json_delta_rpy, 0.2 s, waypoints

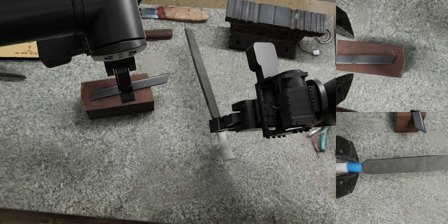R 392 -127 69, 9 34 -93, 23 -92 -32, 19. L 464 95 115, -2 -1 -100, 95 33 -2, 66. Camera 143 1 855, 33 -1 -94, 7 -100 3

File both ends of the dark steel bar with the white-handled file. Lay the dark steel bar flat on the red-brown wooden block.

{"right": {"position": {"x": -28.7, "y": -31.9, "z": -5.1}, "rotation": {"roll": -11.9, "pitch": -4.1, "yaw": 7.0}, "grip": 0.00}, "left": {"position": {"x": -0.5, "y": 33.1, "z": 41.9}, "rotation": {"roll": 0.4, "pitch": -1.0, "yaw": 0.0}, "grip": 0.92}}
